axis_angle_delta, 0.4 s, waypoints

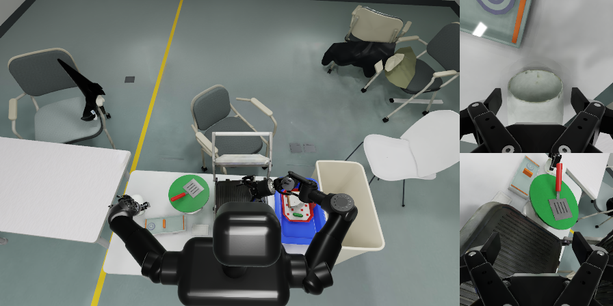R 363 -17 314, -1 78 -62, 77 41 50, 86. L 337 539 50, 26 14 -96, -49 87 0, 87. Camera -135 25 1423, 55 2 -84, 7 -100 2

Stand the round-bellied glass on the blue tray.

right position: 0.0 0.0 0.0; rotation: 0.00 0.60 -0.80 0.1; gripper: 8.7
left position: 0.3 0.0 -1.2; rotation: -0.91 -0.24 0.33 0.2; gripper: 8.7
